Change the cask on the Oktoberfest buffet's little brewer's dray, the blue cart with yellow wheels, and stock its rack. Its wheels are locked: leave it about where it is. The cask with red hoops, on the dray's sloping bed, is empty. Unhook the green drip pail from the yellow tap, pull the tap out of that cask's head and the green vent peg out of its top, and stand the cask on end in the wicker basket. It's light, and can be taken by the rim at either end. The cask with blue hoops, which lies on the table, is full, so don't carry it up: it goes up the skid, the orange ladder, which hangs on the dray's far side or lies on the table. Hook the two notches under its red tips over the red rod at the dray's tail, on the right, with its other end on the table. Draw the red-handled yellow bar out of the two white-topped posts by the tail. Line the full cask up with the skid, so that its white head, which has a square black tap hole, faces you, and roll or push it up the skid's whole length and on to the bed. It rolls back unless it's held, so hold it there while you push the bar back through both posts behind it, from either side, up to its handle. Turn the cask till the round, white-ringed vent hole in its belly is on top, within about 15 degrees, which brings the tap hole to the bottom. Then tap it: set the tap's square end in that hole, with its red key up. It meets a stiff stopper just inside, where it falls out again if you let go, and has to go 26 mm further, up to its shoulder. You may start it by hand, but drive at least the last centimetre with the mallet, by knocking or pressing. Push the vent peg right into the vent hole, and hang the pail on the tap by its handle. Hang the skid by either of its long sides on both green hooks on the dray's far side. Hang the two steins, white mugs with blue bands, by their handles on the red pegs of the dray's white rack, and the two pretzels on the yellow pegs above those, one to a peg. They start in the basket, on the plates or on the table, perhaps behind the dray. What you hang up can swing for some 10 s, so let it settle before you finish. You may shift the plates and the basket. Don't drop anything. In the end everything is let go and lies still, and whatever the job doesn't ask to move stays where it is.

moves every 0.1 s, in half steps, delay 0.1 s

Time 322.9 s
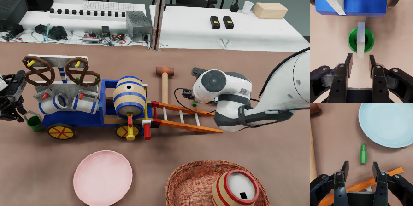C548 R567673412513583554597500476050e612546305 L392669370520598502511500401028e407519294

R510512497
R508508497
R508508497
R508508497
R508508497
R508508497
R508508497
R508508497
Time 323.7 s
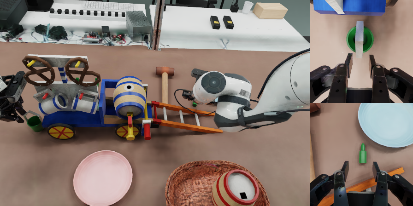C548 R568674412513583554597500476050e611547305 L392669370520598502511500401028e407519294

R508506497
R506504497
R502502496
hold
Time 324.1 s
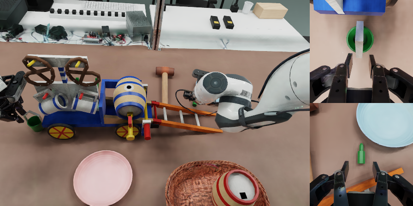C548 R569675412513584553597500476050e611547305 L392669370520598502511500401028e407519294

hold
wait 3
R502510504498500500490 L500498500500500500472
R505522512498502500490 L500498500500500500472
R505520512498502500490 L500498500500500500473
